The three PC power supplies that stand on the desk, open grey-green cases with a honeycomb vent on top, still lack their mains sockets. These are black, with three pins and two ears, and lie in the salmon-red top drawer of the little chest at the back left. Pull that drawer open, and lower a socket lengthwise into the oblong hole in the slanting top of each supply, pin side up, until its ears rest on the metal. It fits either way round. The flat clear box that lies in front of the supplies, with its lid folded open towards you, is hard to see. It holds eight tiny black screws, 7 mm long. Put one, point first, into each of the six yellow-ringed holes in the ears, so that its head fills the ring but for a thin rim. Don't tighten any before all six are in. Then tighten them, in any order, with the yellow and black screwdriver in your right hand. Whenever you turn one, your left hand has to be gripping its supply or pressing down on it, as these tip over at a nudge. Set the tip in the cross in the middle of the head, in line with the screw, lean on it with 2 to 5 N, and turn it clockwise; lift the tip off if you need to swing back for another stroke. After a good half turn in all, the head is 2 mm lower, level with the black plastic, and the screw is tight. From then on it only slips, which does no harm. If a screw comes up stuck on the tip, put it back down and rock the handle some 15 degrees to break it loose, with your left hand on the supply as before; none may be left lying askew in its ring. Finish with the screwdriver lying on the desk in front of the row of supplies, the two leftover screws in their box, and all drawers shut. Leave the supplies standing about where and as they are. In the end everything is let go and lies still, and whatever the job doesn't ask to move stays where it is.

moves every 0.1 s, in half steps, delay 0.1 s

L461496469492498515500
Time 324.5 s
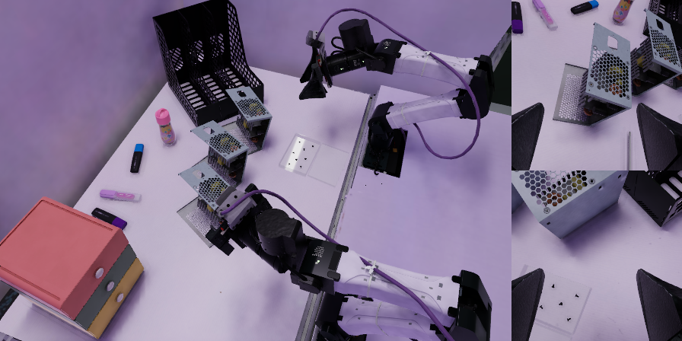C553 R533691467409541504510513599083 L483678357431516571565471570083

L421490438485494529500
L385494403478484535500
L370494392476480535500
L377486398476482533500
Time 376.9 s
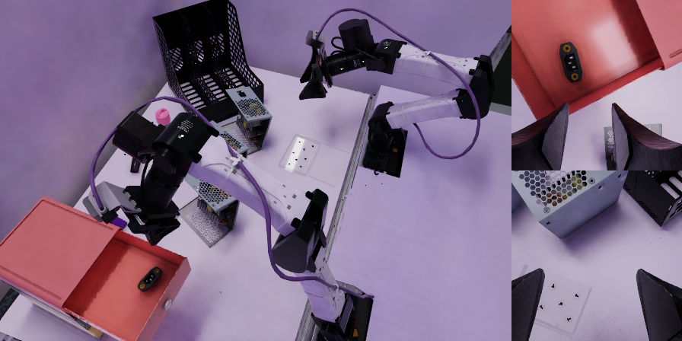C553 R533691467409541504511513599083 L447668332448574458435498576038

L481542453499468498500
L482542463499478498500
L486542473503484495500
L487540481507488496500
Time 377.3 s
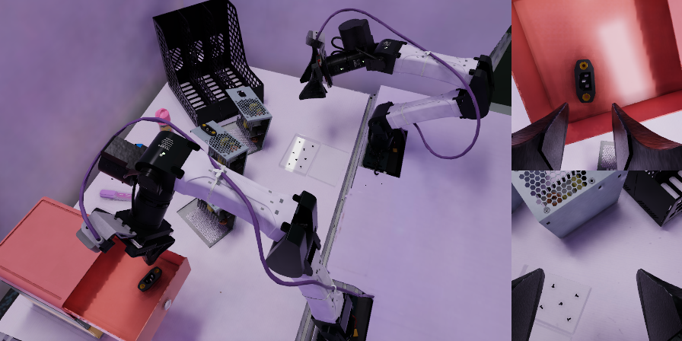C553 R533691467409541504511513599083 L446675325458576451424500565038

L485532492514494496500
L485536498515496494500
L490532494513498494500
L494530491509498494500
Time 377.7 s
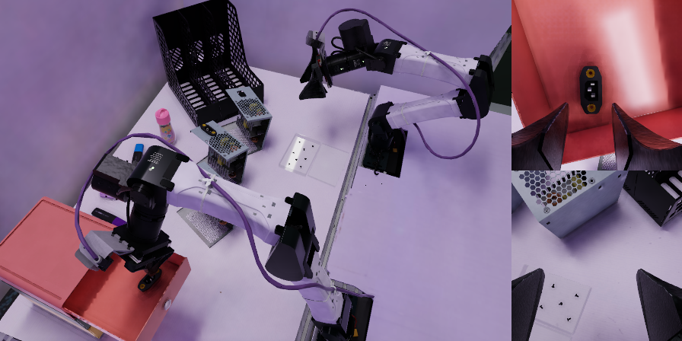C553 R533691467409541504511513599083 L445681322464581453421501562038

L494522493505498495500
L493506496
L491498498
L492498500
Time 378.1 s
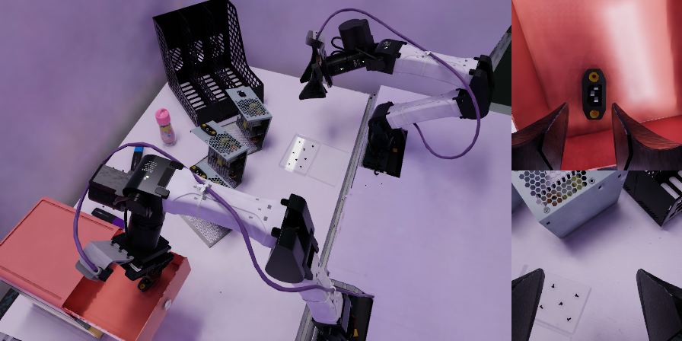C553 R533691467409541504511513599083 L446684321467583454421502561038

L491498498
L491498498
L491498498
L491498498
L492496500
L494496500
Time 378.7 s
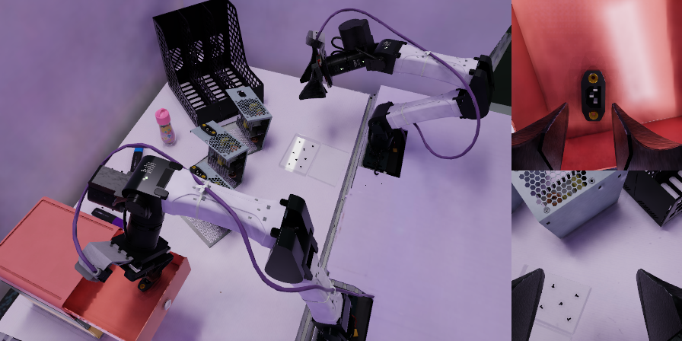C553 R533691467409541504511513599083 L445684321468583455421502561038

L496494501
L500494500
L500494500
L500496500
L500496500
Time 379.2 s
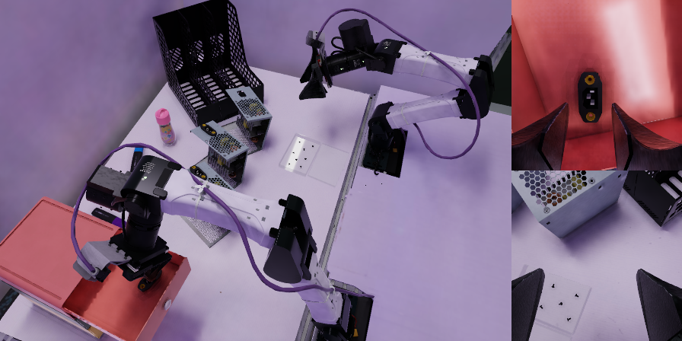C553 R533691467409541504511513599083 L444684321466583455421501561038

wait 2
L503510497
L503520497
L503528497498498501500
L505522497
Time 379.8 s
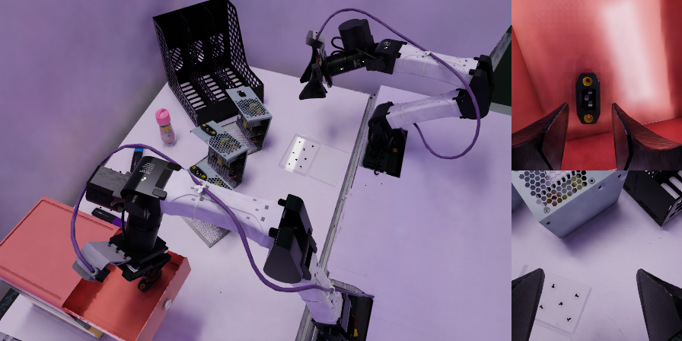C553 R533691467409541504511513599083 L444686321467583455421502561038

L503510497
L503504497500498506500
L505506497500498506500
L507506496500498506500
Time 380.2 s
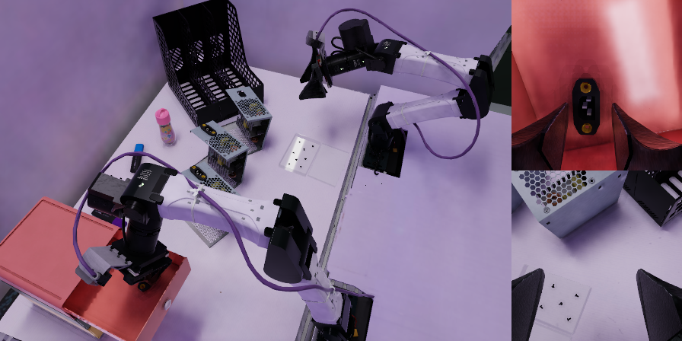C553 R533691467409541504511513599083 L444691321469583454421504561038

L505502497500498506500
L505496497500498508500
L505490497500498506500
L507490496500498506500
